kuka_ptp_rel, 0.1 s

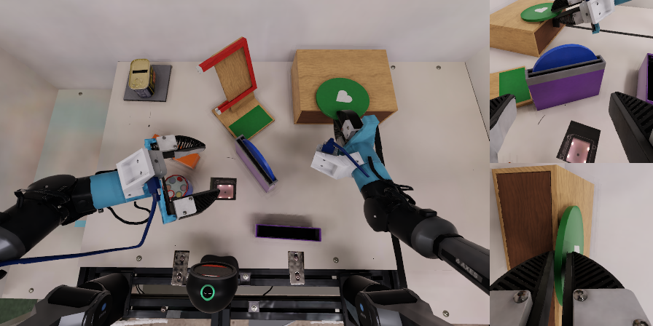R joints 3 89 -21 -2 -42 -89, 394 -251 103, 93 9 -36, 36 4 93, 9. L joints -8 81 -30 90 -55 -49, 255 58 139, 30 -87 -40, -94 -33 0, 89. Camera 142 -26 585, 28 1 -96, 0 -100 -1

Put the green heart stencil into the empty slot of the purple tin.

R: PTP_REL {A1 0.05, A2 -1.98, A3 -0.63, A4 0.14, A5 2.25, A6 -0.06}
R: GRIP(0.0)
L: GRIP(89.7)
